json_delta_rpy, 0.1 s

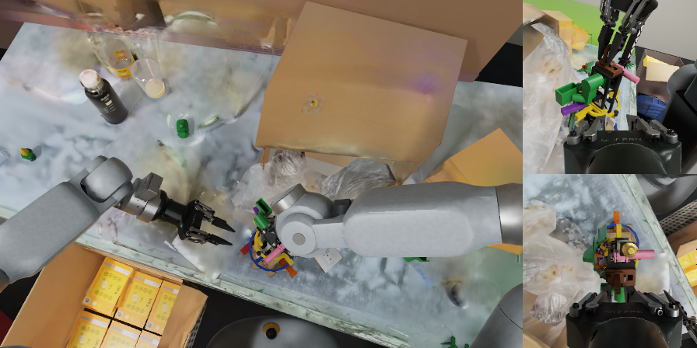R 351 0 273, 20 15 -97, -61 80 -1, 19. L 342 102 224, -29 -81 -51, -95 20 23, 32. Camera 151 36 1158, 34 -1 -94, -4 -100 0

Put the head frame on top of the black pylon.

{"right": {"position": {"x": -1.2, "y": 1.9, "z": 0.2}, "grip": 0.00}}
